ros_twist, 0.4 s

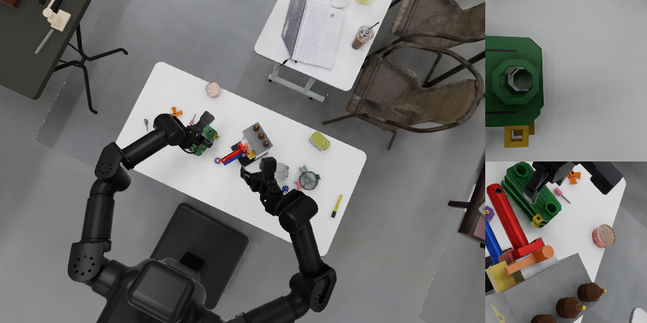R 512 -69 306, 38 55 -74, 58 -77 -26, 69. L 559 207 82, 24 -6 -97, -26 -97 0, 95. Camera 423 -72 1383, 9 4 -100, 45 -89 0

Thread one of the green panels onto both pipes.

right_twist: {linear: {x: 0.000, y: 0.000, z: 0.000}, angular: {x: 0.00, y: 0.00, z: 0.00}}
right_gripper: {position: 0.070}
left_twist: {linear: {x: 0.010, y: -0.002, z: -0.034}, angular: {x: 0.00, y: 0.00, z: 0.00}}
left_gripper: {position: 0.095}
